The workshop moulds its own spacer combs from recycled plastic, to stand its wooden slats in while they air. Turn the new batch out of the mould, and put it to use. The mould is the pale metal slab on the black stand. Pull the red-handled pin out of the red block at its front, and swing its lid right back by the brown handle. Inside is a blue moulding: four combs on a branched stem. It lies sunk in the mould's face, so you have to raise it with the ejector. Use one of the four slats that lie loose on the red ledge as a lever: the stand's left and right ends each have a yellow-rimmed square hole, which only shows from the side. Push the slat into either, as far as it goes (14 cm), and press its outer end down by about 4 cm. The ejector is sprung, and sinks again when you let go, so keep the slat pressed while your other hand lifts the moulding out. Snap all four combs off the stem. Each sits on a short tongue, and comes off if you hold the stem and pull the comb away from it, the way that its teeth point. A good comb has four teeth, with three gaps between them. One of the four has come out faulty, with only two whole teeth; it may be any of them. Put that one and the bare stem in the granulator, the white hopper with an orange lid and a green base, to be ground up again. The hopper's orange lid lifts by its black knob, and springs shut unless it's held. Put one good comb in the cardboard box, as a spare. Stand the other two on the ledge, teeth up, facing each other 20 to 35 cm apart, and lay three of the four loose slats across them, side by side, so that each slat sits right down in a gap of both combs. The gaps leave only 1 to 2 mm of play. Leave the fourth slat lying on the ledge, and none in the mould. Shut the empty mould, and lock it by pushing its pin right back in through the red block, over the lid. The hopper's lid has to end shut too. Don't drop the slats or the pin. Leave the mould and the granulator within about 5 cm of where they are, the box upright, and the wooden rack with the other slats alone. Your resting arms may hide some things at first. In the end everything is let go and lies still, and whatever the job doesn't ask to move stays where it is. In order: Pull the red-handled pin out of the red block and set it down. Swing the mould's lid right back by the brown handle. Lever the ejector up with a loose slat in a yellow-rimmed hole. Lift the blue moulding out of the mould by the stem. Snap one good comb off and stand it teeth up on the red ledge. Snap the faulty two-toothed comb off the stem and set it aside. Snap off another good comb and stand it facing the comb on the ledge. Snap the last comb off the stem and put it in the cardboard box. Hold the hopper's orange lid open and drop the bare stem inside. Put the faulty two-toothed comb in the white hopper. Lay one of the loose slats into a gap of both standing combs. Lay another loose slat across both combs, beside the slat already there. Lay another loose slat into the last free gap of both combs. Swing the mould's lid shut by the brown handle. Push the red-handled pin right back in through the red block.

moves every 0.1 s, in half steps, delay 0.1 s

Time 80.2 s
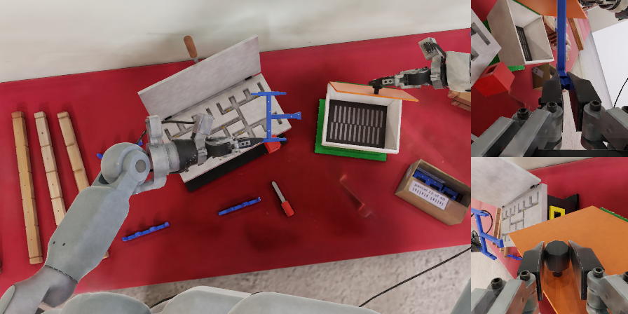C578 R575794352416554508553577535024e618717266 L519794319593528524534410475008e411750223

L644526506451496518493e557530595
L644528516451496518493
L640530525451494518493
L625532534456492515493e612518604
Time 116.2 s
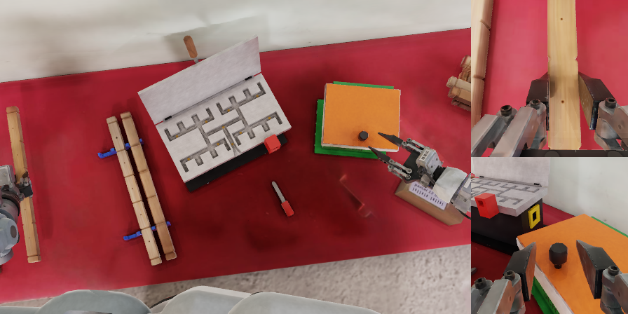C578 R577807323422526557558496581039e633734210 L369845307486582556597501524024e376702226

R408448539490494500500 L632500488500494498490
R381436550490490500500 L651504489501494496490
R373438548488490500500 L651502491501494496490e520556466
R374432551490490500500 L642500494501494496490e525566462
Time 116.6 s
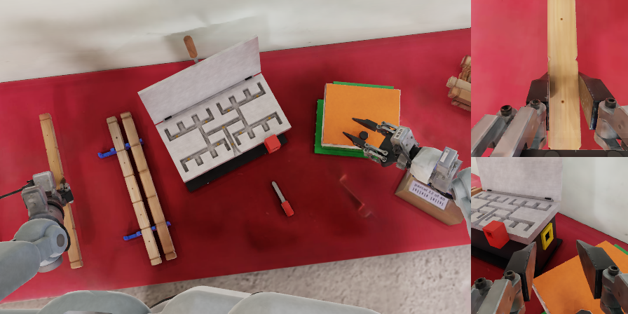C578 R557798332420532551555505583039e631734214 L395845303482582554596502529024e378708222

R373436549490490500500 L636498496501494496490
R376436553490492500500e460530565 L614498498502496498490
R377438551488492500500e451532573 L598498499502496498490
R378434555488492500500 L563498500
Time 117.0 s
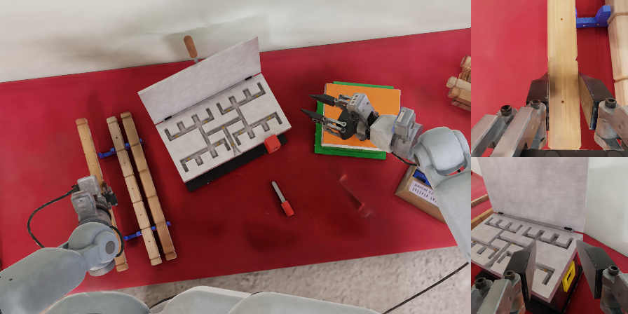C578 R535789340418537543551513585039e626738226 L415846301481582554594501533024e383719218

R381436556489492498500 L544498504
R378444555489492498500 L517498505
R380452554487492498500 L509500502
R382460554487492498500 L501498504
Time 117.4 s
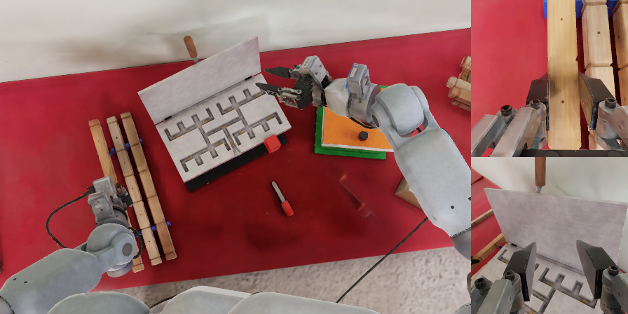C578 R509777351416542535546521586039e613741244 L422846301481582554594500534024e386723216

R385464555488492500500 L501498504
R401480548488494500500 L501498504
R420492540489496498500 L501498504
R450500526493498497500 L501498504
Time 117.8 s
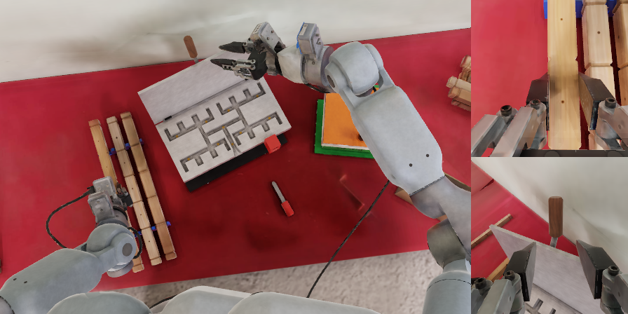C578 R485771362414545526541529586039e597739263 L422846301481582554594500534024e386723217

R469498516e487470537 L501498504
R490504510e504476522
R501506504
R502504502
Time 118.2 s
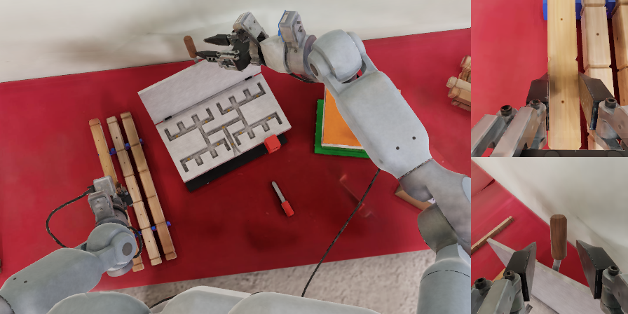C578 R481771364414545525541530586039e594735268 L422845302481582554594500533024e386723217

hold
hold
L502510502
L502520502
L502530498
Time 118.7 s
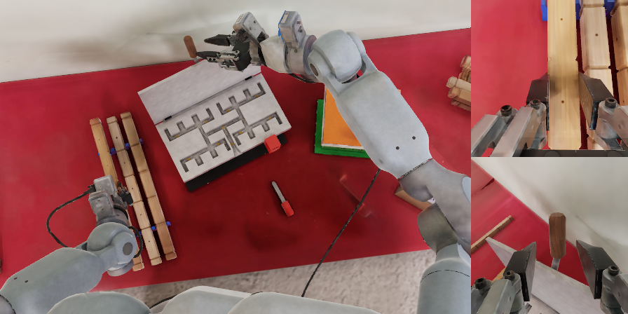C578 R481771364415546525541530586039e594735268 L423847302481582554594500533024e386725217

L500532498
L498530498
L500526498
L498516498
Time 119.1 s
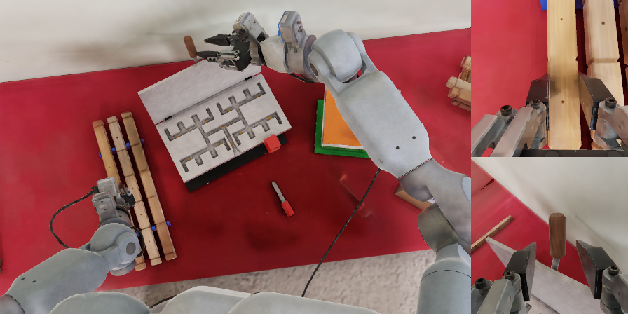C578 R481771364415546525541530586039e594735268 L423852302481582554594500533024e388728216

L498506498
hold
hold
R487508505498500500500 L500502498500498500514
R474516511496502499500 L500502498500498500509
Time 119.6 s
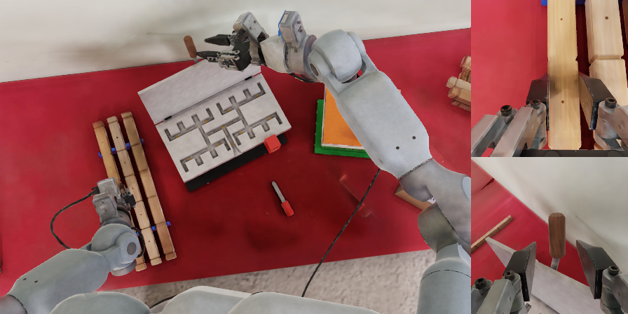C578 R480772364415546525542530586039e592735269 L423853302481582554594500533024e389729216

R452526518496502499496 L500502500500498500507
R441534524498504498500e453484532
R447534521498504498494e459480530
R460532516
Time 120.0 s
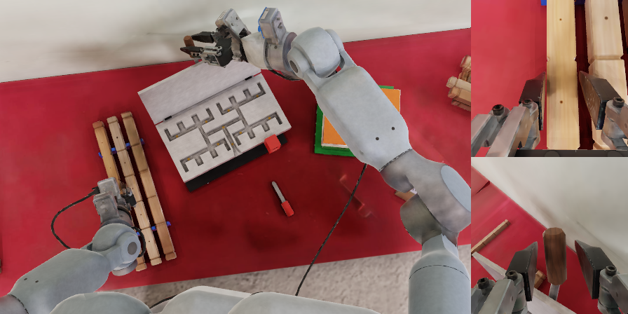C578 R470777368416547526544531584035e585734273 L423853302481582554594500533031e389729216

R484514499502496500495 L498488498
R500502480507490503500 L498472500
R522488449519476504493 L495440497
R533482420528464507494e571484488 L495416493
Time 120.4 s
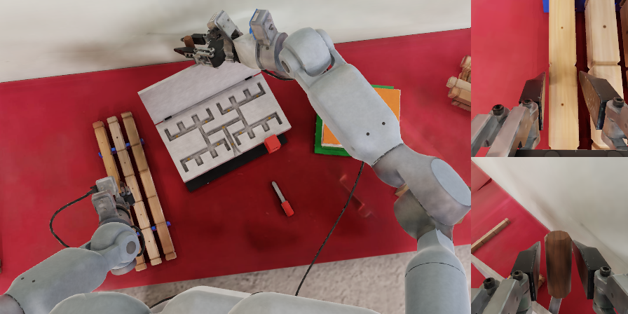C578 R469778367414544524538528588030e585732274 L422849302480582554594501534031e387725217

R542488404533458504500e578484483 L479404486
R541494396537456501500 L467404476
R540506392542458498500 L462424471
R540518392546460495500 L473440475e471402528
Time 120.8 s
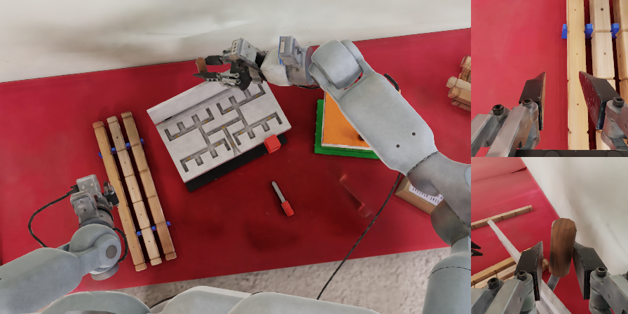C578 R479775350408538511512502599027e599730270 L416830299480582554594500535031e378707220

R538532391549462492500 L482462479e482432522
R538542393553466490500 L489476486
R534556395557470489500 L496490491
R533566400559472488500 L501498496
